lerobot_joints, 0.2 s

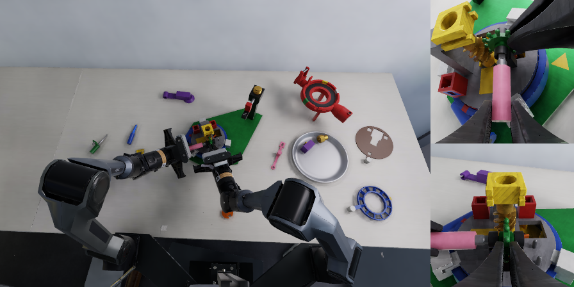R joints 59 127 -54 52 -56 -17, 336 53 75, 89 32 -33, 33 -94 -1, 5. L joints -13 104 -29 50 -35 12, 328 132 74, 54 -55 -63, -84 -32 -44, 16. Camera -17 24 871, 42 2 -91, 5 -100 0
{"right_j1.pos": 58.6, "right_j2.pos": 127.3, "right_j3.pos": -54.0, "right_j4.pos": 52.3, "right_j5.pos": -55.9, "right_j6.pos": -17.5, "right_grip.pos": 5, "left_j1.pos": -13.0, "left_j2.pos": 103.9, "left_j3.pos": -29.4, "left_j4.pos": 49.5, "left_j5.pos": -35.1, "left_j6.pos": 12.3, "left_grip.pos": 16}

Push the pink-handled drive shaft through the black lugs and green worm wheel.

{"right_j1.pos": 58.6, "right_j2.pos": 127.3, "right_j3.pos": -54.0, "right_j4.pos": 52.3, "right_j5.pos": -55.9, "right_j6.pos": -17.5, "right_grip.pos": 0, "left_j1.pos": -14.7, "left_j2.pos": 103.8, "left_j3.pos": -30.1, "left_j4.pos": 47.7, "left_j5.pos": -33.4, "left_j6.pos": 12.7, "left_grip.pos": 0}
